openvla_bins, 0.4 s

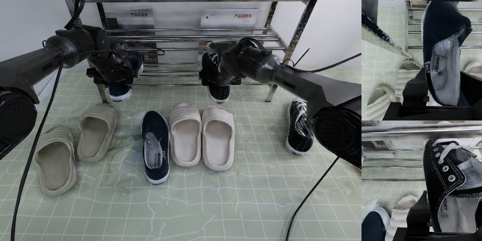R 124 -132 660, -2 6 100, 100 -2 2, 69. L -197 -120 635, 1 25 97, 100 1 -1, 67. Camera 518, 0 -68 -73

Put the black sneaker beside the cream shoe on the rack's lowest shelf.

127 126 151 127 128 129 74 129 123 150 128 128 128 66
